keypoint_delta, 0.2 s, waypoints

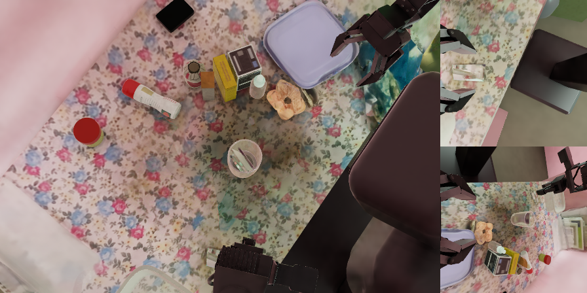R 249 1014 358, -54 72 -43, -62 0 78, 70. L 47 1133 -19, 3 100 1, -22 1 -98, 61. Camera 1199, 0 98 20, 100 0 0

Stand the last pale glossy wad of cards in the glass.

R500500500503500496497500504 L502513498499500495501500504
